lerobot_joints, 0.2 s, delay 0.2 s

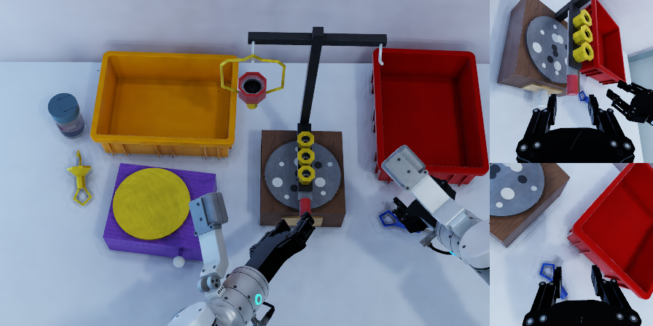R joints 30 38 -35 -110 12 68 18, 523 -153 99, 64 18 -74, 61 -70 36, 39. L joints 4 2 16 -121 -66 41 38, 459 30 120, 77 -45 -46, 1 -70 71, 41. Camera 97 94 1056, 44 1 -90, 3 -100 0
{"right_j1.pos": 30.3, "right_j2.pos": 38.2, "right_j3.pos": -34.7, "right_j4.pos": -109.9, "right_j5.pos": 11.5, "right_j6.pos": 67.7, "right_j7.pos": 17.9, "right_grip.pos": 53, "left_j1.pos": 4.2, "left_j2.pos": 1.8, "left_j3.pos": 15.9, "left_j4.pos": -121.3, "left_j5.pos": -66.3, "left_j6.pos": 40.6, "left_j7.pos": 37.5, "left_grip.pos": 57}

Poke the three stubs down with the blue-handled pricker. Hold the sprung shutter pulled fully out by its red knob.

{"right_j1.pos": 69.0, "right_j2.pos": 46.2, "right_j3.pos": -74.6, "right_j4.pos": -98.5, "right_j5.pos": 46.2, "right_j6.pos": 68.2, "right_j7.pos": 10.0, "right_grip.pos": 52, "left_j1.pos": 3.0, "left_j2.pos": 5.6, "left_j3.pos": 17.9, "left_j4.pos": -121.6, "left_j5.pos": -69.3, "left_j6.pos": 37.4, "left_j7.pos": 39.4, "left_grip.pos": 56}
